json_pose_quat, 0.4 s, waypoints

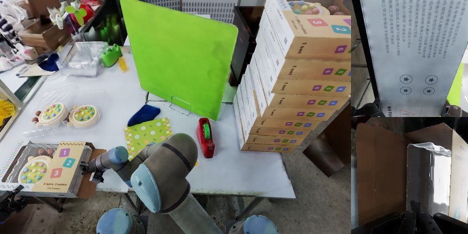R 266 525 33, -1 77 -64, 0 64 77, 0. L 164 770 41, 88 -48 0, 0 0 100, 77. Camera -131 14 997, 62 5 -78, 5 -100 -2
{"right": {"position": [0.266, 0.525, 0.033], "rotation": [0.004, 0.003, -0.905, -0.425], "gripper": 0.000}, "left": {"position": [0.164, 0.770, 0.041], "rotation": [0.609, 0.609, 0.361, 0.358], "gripper": 0.077}}

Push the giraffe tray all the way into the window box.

{"right": {"position": [0.266, 0.533, 0.032]}, "left": {"rotation": [0.610, 0.608, 0.361, 0.358], "gripper": 0.037}}
